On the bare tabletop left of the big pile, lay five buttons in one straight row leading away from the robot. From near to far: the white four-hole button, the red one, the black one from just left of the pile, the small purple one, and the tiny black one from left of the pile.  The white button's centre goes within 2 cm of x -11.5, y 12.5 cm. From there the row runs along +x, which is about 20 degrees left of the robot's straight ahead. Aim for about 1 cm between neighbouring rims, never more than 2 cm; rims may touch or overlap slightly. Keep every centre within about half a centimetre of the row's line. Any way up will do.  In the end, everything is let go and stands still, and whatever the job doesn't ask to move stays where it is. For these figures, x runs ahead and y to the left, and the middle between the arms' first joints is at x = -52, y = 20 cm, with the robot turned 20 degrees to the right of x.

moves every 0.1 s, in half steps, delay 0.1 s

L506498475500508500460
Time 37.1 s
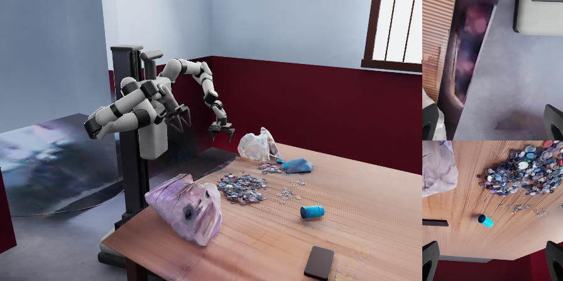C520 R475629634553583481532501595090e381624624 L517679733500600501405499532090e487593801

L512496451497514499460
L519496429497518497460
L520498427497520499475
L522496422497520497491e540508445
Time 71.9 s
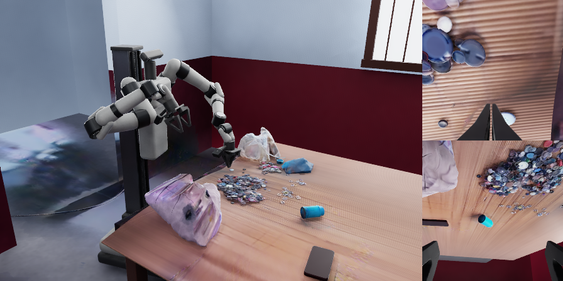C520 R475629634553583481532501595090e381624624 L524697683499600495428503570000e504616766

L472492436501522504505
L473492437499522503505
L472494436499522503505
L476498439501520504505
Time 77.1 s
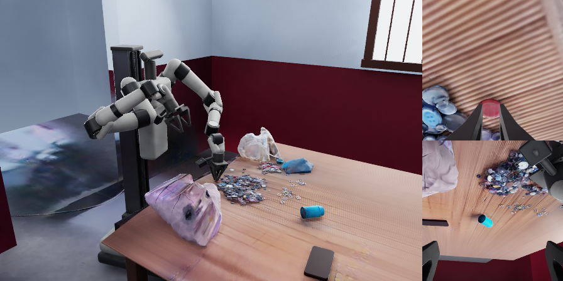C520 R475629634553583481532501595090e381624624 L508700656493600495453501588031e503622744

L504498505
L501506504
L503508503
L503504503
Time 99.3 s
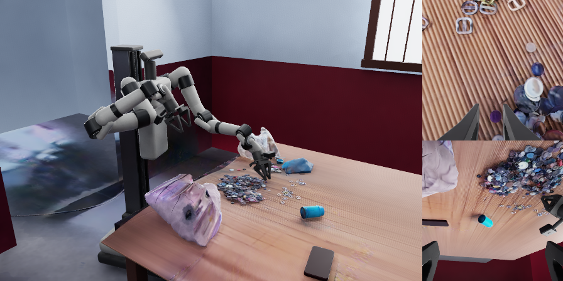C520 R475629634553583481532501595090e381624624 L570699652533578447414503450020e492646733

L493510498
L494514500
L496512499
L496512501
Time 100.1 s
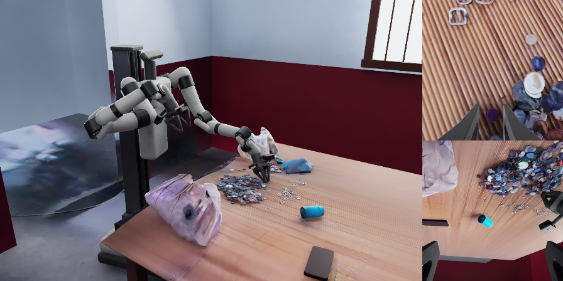C520 R475629634553583481532501595090e381624624 L570702653533578447413503450020e491647733

L498514501
L500500500
L500500500500500500500
hold
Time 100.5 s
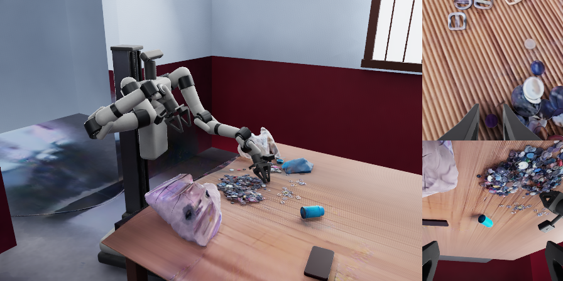C520 R475629634553583481532501595090e381624624 L570702652534577446413503450020e491647733

hold
L498500501500500500487
L498500501500500500487
L498502501500500500495
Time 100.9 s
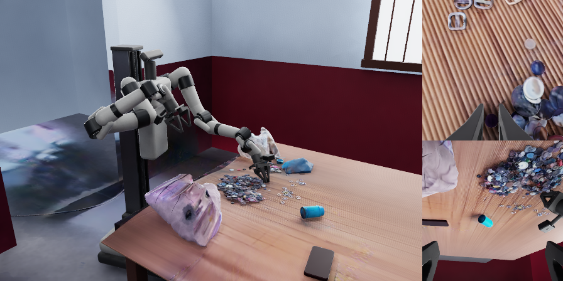C520 R475629634553583481532501595090e381624624 L570702652534577446413503450009e491647733

hold
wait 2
L500492500
L500482500
L500470500
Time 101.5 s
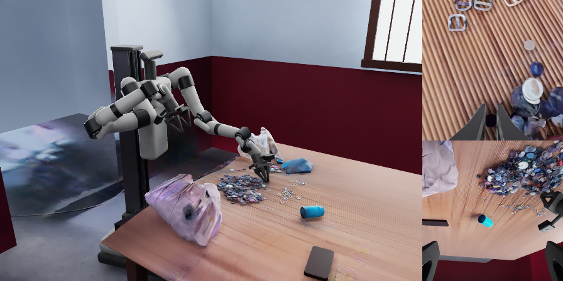C520 R475629634553583481532501595090e381624624 L570701652534577446414503450009e491647733

L497464499
L497476499
L499488498
hold
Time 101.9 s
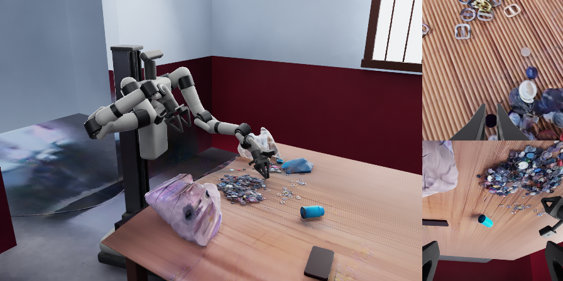C520 R475629634553583481532501595090e381624624 L570697652534577446414503450009e491647734

hold
hold
hold
hold
hold
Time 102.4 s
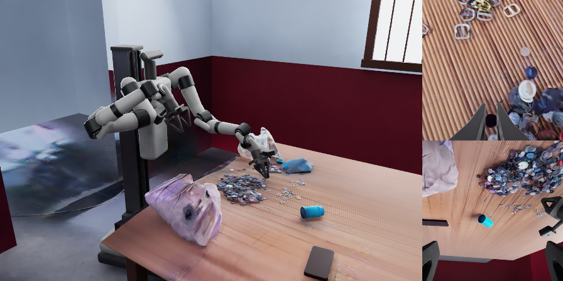C520 R475629634553583481532501595090e381624624 L570697652534577447414504450009e491647734

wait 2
L491494522501494502500
L484488544501488504500
L478490563501484502500
L472508574503484503500
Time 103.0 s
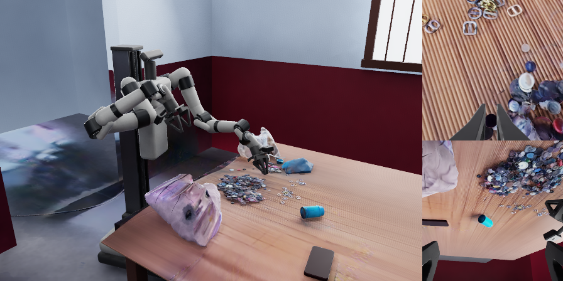C520 R475629634553583481532501595090e381624624 L568692658537577448417502445009e489651739

L470512575504484505500
L471512572501484504500
L473508572501484502500
L476512579501482504500
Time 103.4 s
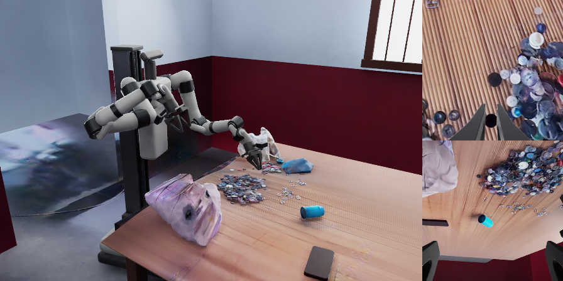C520 R475629634553583481532501595090e381624624 L562692671540579453422502437009e483659747

L474518580502482506500
L474518575501484504500
L476520568501486504500
L484516550501488502500
